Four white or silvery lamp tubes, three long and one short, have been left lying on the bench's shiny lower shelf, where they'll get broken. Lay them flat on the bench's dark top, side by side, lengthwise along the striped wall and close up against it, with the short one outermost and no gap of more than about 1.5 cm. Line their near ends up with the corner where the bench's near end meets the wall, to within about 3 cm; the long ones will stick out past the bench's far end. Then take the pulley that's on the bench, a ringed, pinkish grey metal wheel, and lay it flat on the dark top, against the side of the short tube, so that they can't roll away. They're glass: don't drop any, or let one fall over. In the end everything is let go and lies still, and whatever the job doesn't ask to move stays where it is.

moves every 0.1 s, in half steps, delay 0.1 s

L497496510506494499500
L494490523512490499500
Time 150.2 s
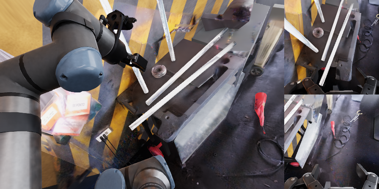C549 R609588276525589539586497450088 L474587355524589538586499449087

L491486529516486498500
L490484537520482498500
L488482539522480498500
L486480544524478498500
L484480544526478498500
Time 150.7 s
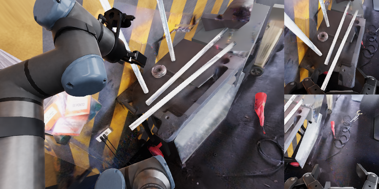C549 R609588276525589539586497450088 L473586359521586547589502455087

L489484533520484498500
L489484533520484496500
L489484535520484496500
L488482539522480496500
L486480542524480498500
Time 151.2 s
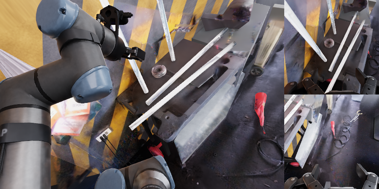C549 R609588276525589539586497450088 L471583365518579558593505464087

L489484533518484498500
L489484533520484498500
L487486535520482498500
L486484540522480498500
L486484542524478496500
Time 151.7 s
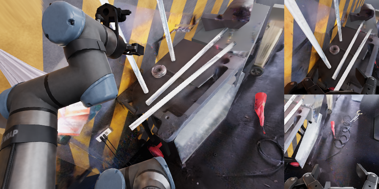C549 R609588276525589539586497450088 L469580370512572568596508474087

L489486533518484496500
L489486533518484496500
L487486535520482498500
L488484539522480498500
L486482542524480498500
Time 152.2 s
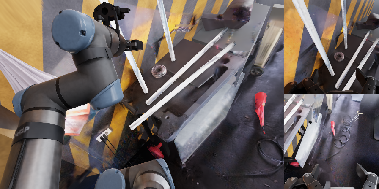C549 R609588276525589539586497450088 L467578376507564576598509484087

L489486533518484498500
L489486533518484496500
L487484535520482496500
L488484539522480496500
L486482542524480498500
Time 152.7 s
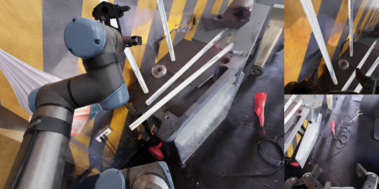C549 R609588276525589539586497450088 L465575381500556583599508494087

L489486533518484498500
L489486533518484498500
L487486533518482498500
L488484537522480496500
L486482542524480496500
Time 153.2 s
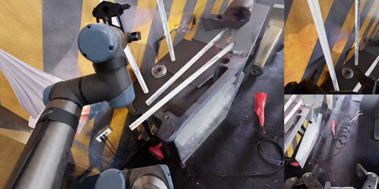C549 R609588276525589539586497450088 L463573387492547588600507505087

L489486533518484496500
L489486533520484498500
L487486533520482498500
L486486538522480498500
L486484540522480498500
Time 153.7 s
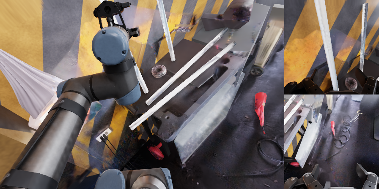C549 R609588276525589539586497450088 L461570392485537592599505514087

L487488533518484498500
L489490531518484498500
L489492529516486496500
L489494529516486496500
L489496529516488496500
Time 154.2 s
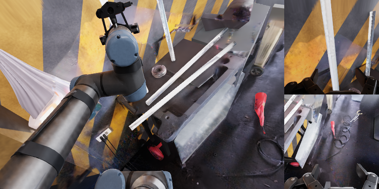C549 R609588276525589539586497450088 L460569397477529593597502524087

L489496527514488499500
L490496525514488499500
L490496523512490499500
L492496521510490499500
L494498517508494499500
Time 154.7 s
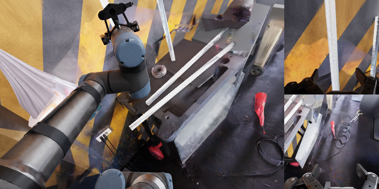C549 R609588276525589539586497450088 L458568401471522593596499530087

L493498515506494499500
L495500513506494499500
L495500513506494499500
L495500513506494499500
L495500513506496499500
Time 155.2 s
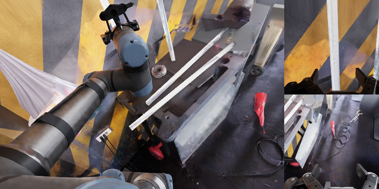C549 R609588276525589539586497450088 L457568404468519593594498533087

L495500511506496499500
L495500511506496499500
L495500509504496500500
L497500508
L497498508504496500500
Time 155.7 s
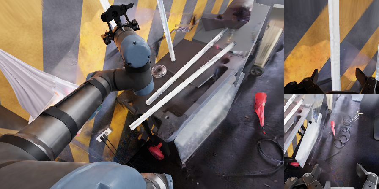C549 R609588276525589539586497450088 L456568405466517593594497535087

L497498508
L497498508504496498500
L497500508
L497500508504496498500
L497500508
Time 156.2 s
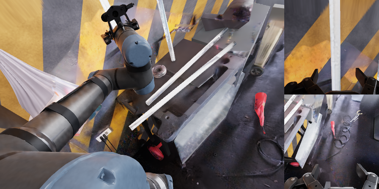C549 R609588276525589539586497450088 L456568406465515592593496536087

L497500508506498499500
L497500506
L498500504
hold
hold
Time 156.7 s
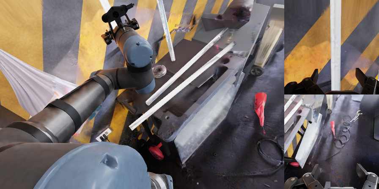C549 R609588276525589539586497450088 L456568407464513592593494537087

hold
hold
hold
hold
hold
L495500513500498500478
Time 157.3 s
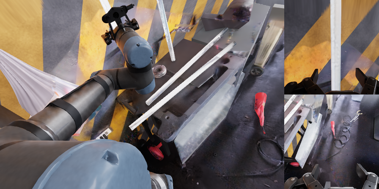C549 R609588276525589539586497450088 L456568407464513592593494537087

L492502523500498500478
L487502533500498500478
L486502540
L488502537500500500490
L488502539
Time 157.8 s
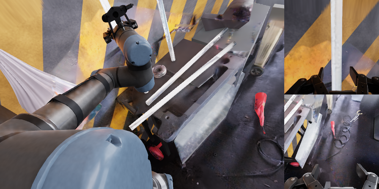C549 R609588276525589539586497450088 L454569411463513592592495538065

L488502539
L488502543
L486504546
L488502539
L493500527500502500460
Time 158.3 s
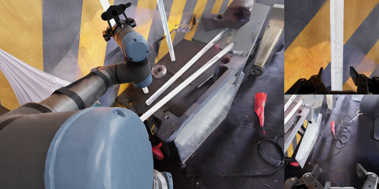C549 R609588276525589539586497450088 L452570417463513592592495538066

L496500517500500500460
L499498508500500500460
L500498504
L500498504500500500460
L500498502500500500460
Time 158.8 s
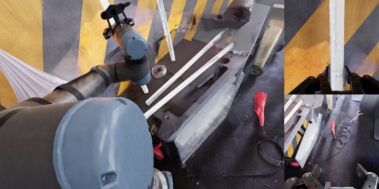C549 R609588276525589539586497450088 L451570419463514592592495538036

L500498502500500500468
L500498500500500500468
L500498500502500500468
hold
hold
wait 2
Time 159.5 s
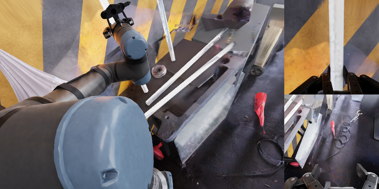C549 R609588276525589539586497450088 L451570420463513592592495538032

L514482497498502500490
L526462496496504502490
L536458501495508507490
L543456504495508509490
L543464510493510511490
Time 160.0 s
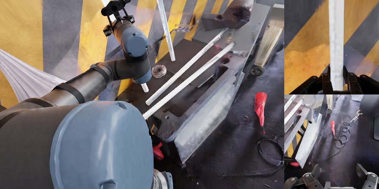C549 R609588276525589539586497450088 L453567420464514592593496537032

L541472512493510511490
L540476514493510511490
L538480514495508509490
L535482513495508509490
L531486513495508509490
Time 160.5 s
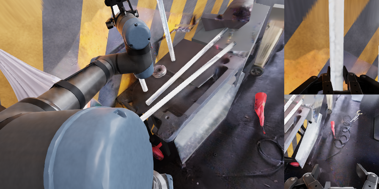C549 R609588276525589539586497450088 L459563421468515594595502532032

L527488511495506509490
L525490512497506506490
L523492510497506506490
L521494510496506504490
L521494508496506504490
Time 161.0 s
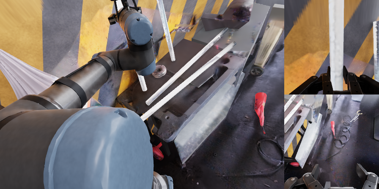C549 R609588276525589539586497450088 L463561423470515594596506529032

L519496508496504504490
L517496506496504504490
L517496506
L515498505
L513498505498502504490
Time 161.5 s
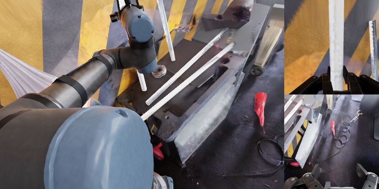C549 R609588276525589539586497450088 L466561424472516595596508527032

L510498503
L508498503
L508498503498502502490
L508498503
L508498503498502502490
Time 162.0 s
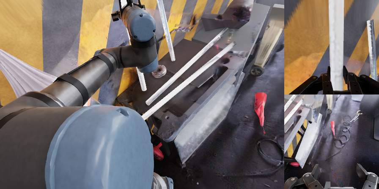C549 R609588276525589539586497450088 L468561424473516595596510526032

L510498503
L511498505498504502490
L511498505
L509498505
L508498503498502502490
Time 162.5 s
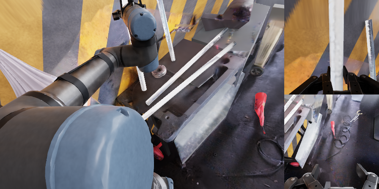C549 R609588276525589539586497450088 L469560425474517595596511525032

L508498503
L506498501
L504498502
hold
hold
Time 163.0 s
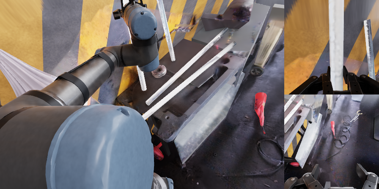C549 R609588276525589539586497450088 L470560425474517595596512524032

hold
L513500505496504504490
L523500508495506507490
L535500513493508509490
L537500512493508509490
L542502514493510511490
L542504516491510511490
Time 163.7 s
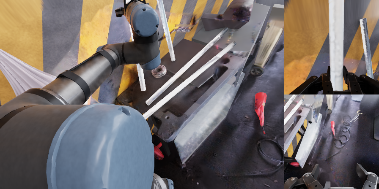C549 R609588276525589539586497450088 L473560427476519595597516521032

L544506516491510511490
L546508518491510511490
L548508517491510511490
L548510517491510511490
L546508516491510511490
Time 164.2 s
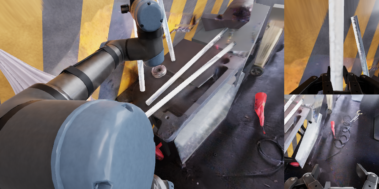C549 R609588276525589539586497450088 L480561429480522595596522515032

L544512516491510511490
L544514516491510511490
L544516516489510511490
L544518518489510509490
L544518518489510509490
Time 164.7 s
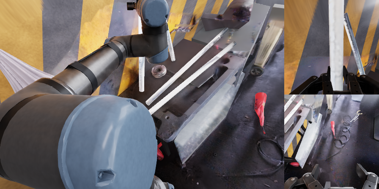C549 R609588276525589539586497450088 L486563431483525595596528509032

L544518518489510509490
L544520518489510511490
L536516515491508509490
L534518515491508509490
L532520515491508507490
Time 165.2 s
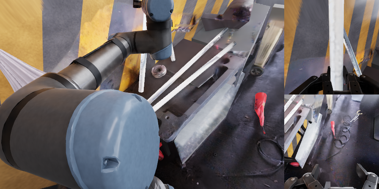C549 R609588276525589539586497450088 L492565434486530594594533503032

L534524515489508507490
L536526517489508507490
L538528516487508509490
L538528518487508509490
L538528518487508509490
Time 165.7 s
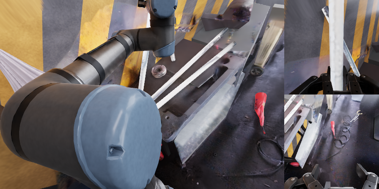C549 R609588276525589539586497450088 L497569436489535593593537497032

L530524515491508507490
L529526513491506507490
L528528515489506507490
L528532515489508507490
L530534517487508507490
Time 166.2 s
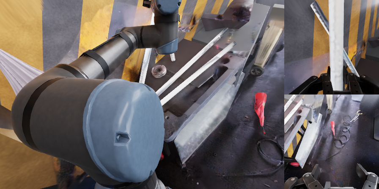C549 R609588276525589539586497450088 L502573439490540591591541492032

L530536517487508507490
L530536517487508507490
L530536519487508507490
L526530516488506505490
L524532516488506505490
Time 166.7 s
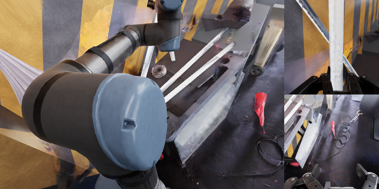C549 R609588276525589539586497450088 L506578441492546589589544485032

L523534514486506505490
L523536514486506505490
L524538516486506505490
L524540516486506505490
L524542516484506506490
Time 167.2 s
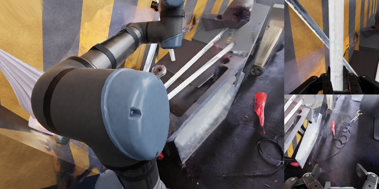C549 R609588276525589539586497450088 L510583444493551586587545480032

L524542516484508506490
L521538514486506505490
L521538512486506505490
L519540512486506505490
L519542512486506505490
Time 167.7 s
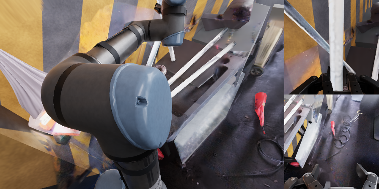C549 R609588276525589539586497450088 L513589446494557582585546474032

L519544512486506503490
L519544512486506503490
L519544512486506503490
L519546512486506505490
L517542512486506505490
